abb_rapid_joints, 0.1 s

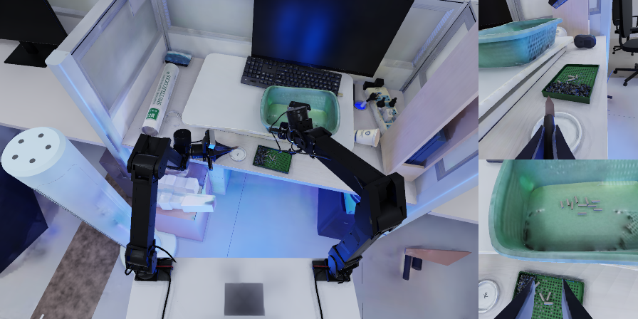R joints 22 94 72 -22 14 26, 443 -163 109, 70 3 -71, -10 -98 -14, 25. L joints -9 134 66 53 71 22, 435 56 -9, 14 -98 -9, -99 -14 -7, 11. Camera -134 29 873, 51 -2 -86, 0 -100 2
T_ROB_R: MoveAbsJ [22.5,94.0,72.2,-22.2,14.2,25.8], vmax, fine, tool0;
T_ROB_R: g_MoveTo 25.3;
T_ROB_L: MoveAbsJ [-8.7,133.9,66.0,52.8,70.5,22.2], vmax, fine, tool0;
T_ROB_L: g_MoveTo 10.6;

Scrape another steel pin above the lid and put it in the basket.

T_ROB_R: MoveAbsJ [24.4,94.2,66.9,-17.4,15.2,27.0], vmax, fine, tool0;
T_ROB_R: g_MoveTo 24.7;
T_ROB_L: g_MoveTo 0.0;
